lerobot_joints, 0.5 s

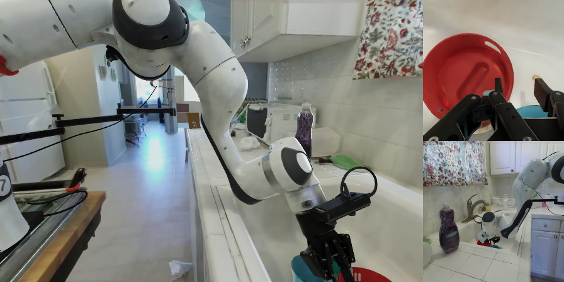R joints 14 69 -20 -81 -39 151 -61, 709 -111 76, 18 -58 -80, -97 -24 -4, 42. Camera 364 -405 498, 18 95 -25, 98 -19 -1
{"j1.pos": 14.0, "j2.pos": 68.8, "j3.pos": -19.8, "j4.pos": -81.1, "j5.pos": -38.9, "j6.pos": 150.8, "j7.pos": -61.4, "grip.pos": 48}

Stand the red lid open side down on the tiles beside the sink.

{"j1.pos": 10.4, "j2.pos": 74.5, "j3.pos": -19.1, "j4.pos": -74.6, "j5.pos": -39.0, "j6.pos": 152.4, "j7.pos": -64.9, "grip.pos": 48}
